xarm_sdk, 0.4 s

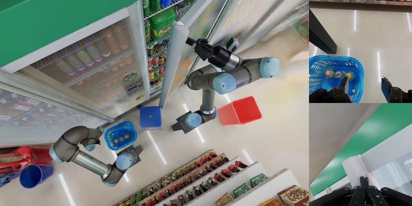R 299 -288 1840, 72 62 29, 68 -58 -45, 0. L 270 605 677, -35 0 -94, -1 100 0, 61. Camera 49 18 2397, 18 -10 -98, -50 -87 0
right.set_servo_cartesian([298.9, -288.2, 1840.0, -56.7, -57.6, -78.3])
right.set_gripper_position(0)
left.set_servo_cartesian([270.1, 604.6, 676.9, 179.9, -20.2, -179.5])
left.set_gripper_position(587)

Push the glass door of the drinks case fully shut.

right.set_servo_cartesian([324.5, -277.6, 1840.1, -58.3, -58.0, -76.4])
left.set_servo_cartesian([270.1, 604.5, 676.8, 179.9, -20.2, -179.6])
left.set_gripper_position(584)
